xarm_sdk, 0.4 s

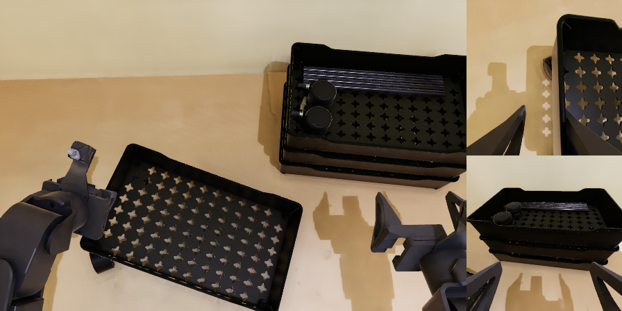R 449 -215 186, 95 3 -32, 2 -100 -4, 99. L 498 268 90, 58 -15 -80, -31 -95 -4, 38. Camera 279 36 692, 43 1 -90, 0 -100 -1
right.set_servo_cartesian([449.2, -215.4, 185.6, -173.5, -71.0, -5.1])
right.set_gripper_position(841)
left.set_servo_cartesian([497.6, 267.9, 89.7, -176.9, -36.5, -20.2])
left.set_gripper_position(320)

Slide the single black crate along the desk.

right.set_servo_cartesian([481.8, -202.3, 203.7, -177.2, -62.6, -0.6])
right.set_gripper_position(646)
left.set_servo_cartesian([459.6, 272.2, 131.2, -177.5, -35.8, -19.9])
left.set_gripper_position(332)
